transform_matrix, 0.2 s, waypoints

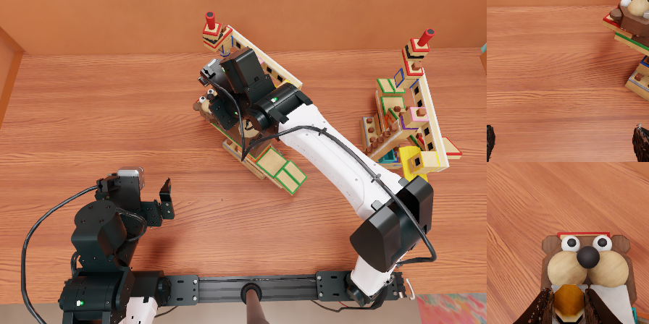R 418 88 217, 46 52 -72, 73 -68 -3, 18. L 225 239 215, 85 -5 -52, -5 -100 1, 96. Camera 60 34 796, 34 -1 -94, -3 -100 0
right matrix: 0.508 0.730 0.458 0.418 0.511 -0.683 0.522 0.088 0.694 -0.031 -0.720 0.217; gripper: 0.018
left matrix: 0.521 -0.050 0.852 0.225 -0.018 -0.999 -0.047 0.239 0.854 0.009 -0.521 0.215; gripper: 0.096

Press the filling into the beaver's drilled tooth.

right matrix: 0.509 0.730 0.457 0.417 0.512 -0.683 0.521 0.088 0.692 -0.031 -0.721 0.213; gripper: 0.000
left matrix: 0.521 -0.048 0.852 0.225 -0.018 -0.999 -0.045 0.239 0.854 0.008 -0.521 0.215
